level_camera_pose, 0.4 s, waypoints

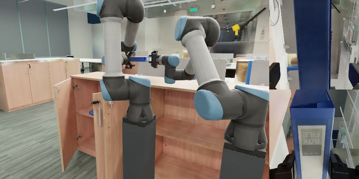R 127 76 1430, -47 0 88, 0 -100 0, 34. L -3 79 1452, 68 0 73, 0 -100 0, 85. Camera 678, 0 22 97, 100 0 0
R532519607453500588500400500034 L499520613568500573500400500085

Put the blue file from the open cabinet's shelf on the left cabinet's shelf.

R532519608453500588500400500000 L501520615568500573500400500081
